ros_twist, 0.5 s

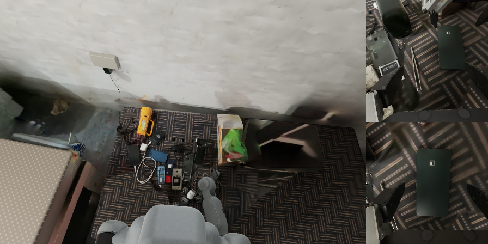R 387 -212 93, 30 -25 -92, -52 -85 6, 90. L 317 -106 106, 68 -40 -62, -47 -88 6, 86. Camera 53 -10 1587, 44 2 -90, 10 -100 2

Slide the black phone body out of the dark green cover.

right_twist: {linear: {x: 0.003, y: -0.003, z: -0.049}, angular: {x: 0.01, y: 0.01, z: -0.04}}
right_gripper: {position: 0.090}
left_twist: {linear: {x: -0.018, y: -0.093, z: -0.051}, angular: {x: -0.02, y: 0.03, z: -0.10}}
left_gripper: {position: 0.086}
